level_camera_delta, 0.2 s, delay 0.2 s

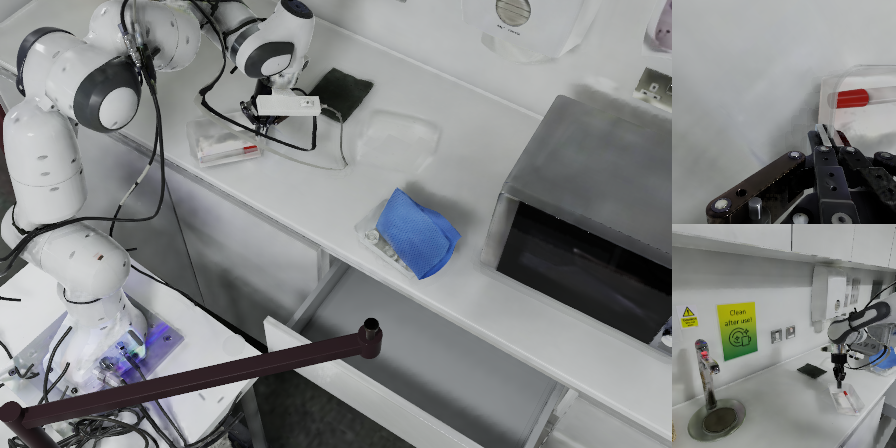R -172 1239 1107, -28 96 -9, -92 -30 -26, 3. Camera 1278, 0 82 57, 100 0 0

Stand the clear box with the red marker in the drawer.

R485444452501513501497
